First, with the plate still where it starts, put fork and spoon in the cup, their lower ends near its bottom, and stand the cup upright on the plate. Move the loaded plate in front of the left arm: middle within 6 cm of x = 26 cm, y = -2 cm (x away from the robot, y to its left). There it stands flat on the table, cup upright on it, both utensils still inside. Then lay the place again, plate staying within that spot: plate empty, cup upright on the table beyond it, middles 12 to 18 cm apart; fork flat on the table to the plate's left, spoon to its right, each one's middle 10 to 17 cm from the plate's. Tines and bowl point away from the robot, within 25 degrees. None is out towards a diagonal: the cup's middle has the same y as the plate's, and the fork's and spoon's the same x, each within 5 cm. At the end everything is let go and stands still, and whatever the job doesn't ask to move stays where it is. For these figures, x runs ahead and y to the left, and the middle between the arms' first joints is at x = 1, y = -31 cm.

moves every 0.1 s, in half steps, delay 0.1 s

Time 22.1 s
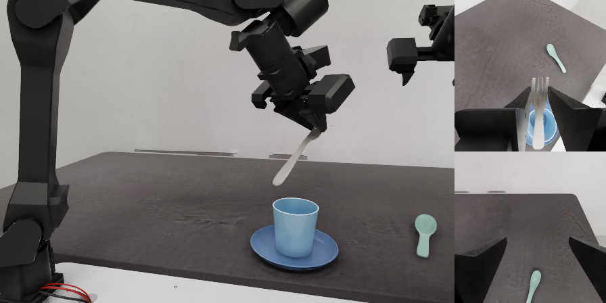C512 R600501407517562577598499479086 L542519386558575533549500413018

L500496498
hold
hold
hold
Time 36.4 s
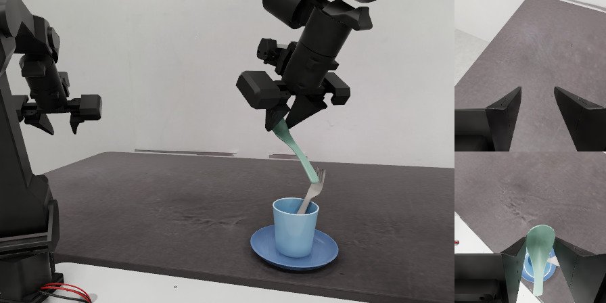C512 R522520384472581552587499549031 L406529432484576563597501523044

hold
hold
hold
R497510505505500503490
R496520513511500506490
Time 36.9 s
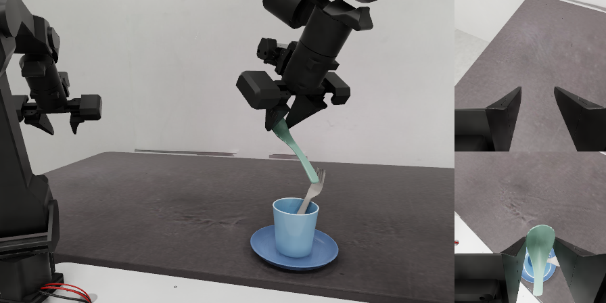C512 R522520384472581552587498549031 L406529432484576563597501523044

R493526516516500509490
R496516511511500506490
R496514509509500506490
R494518513512500508490
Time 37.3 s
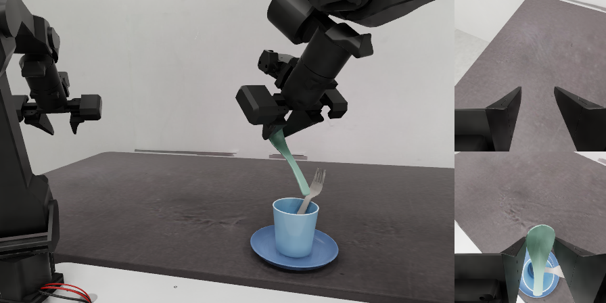C512 R521524386468574559587499549031 L406529432484576563597501523044

R493526516516500507490
R496514511511500504490
R502516502507500505490
R505522493507500505490
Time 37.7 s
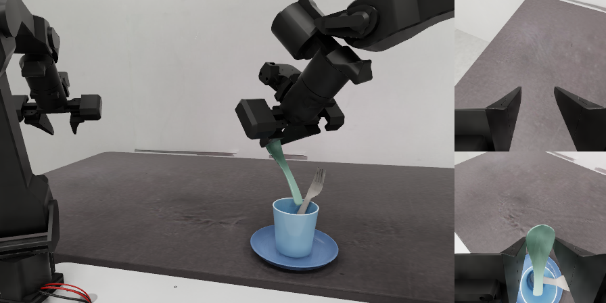C512 R520528388465568565587499548031 L406529432484576563597501523044

R504528491507500505490
R503526493509500504490
R505528493509500504490
R505524493507500505490
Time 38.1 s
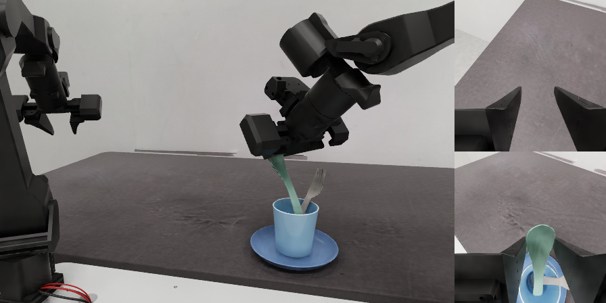C512 R521533386463563568587499548031 L406529432484576563597501523044

R502522491507500505490
R504524491507500505490
R505528493509500504490
R507528493507500505490
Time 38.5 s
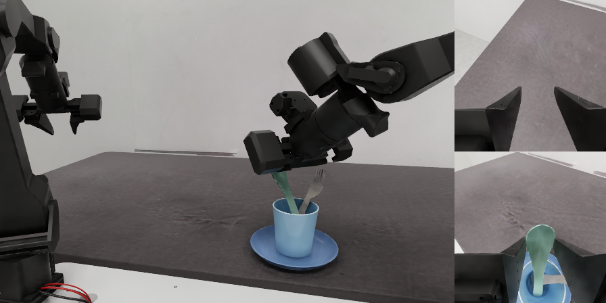C512 R522538385461559571587499549031 L406529432484576563597501523044

R504526491507500505490
R504526491507500505490
R503518493507500503490
R502508498502500502519
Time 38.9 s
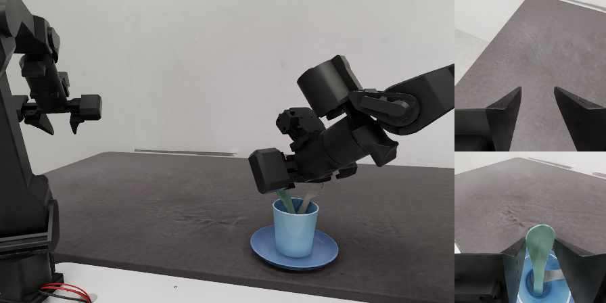C512 R523543383459554574587500549031 L406529432484576563597501523044

R500500498500500500519
R500500498500500500513
hold
hold
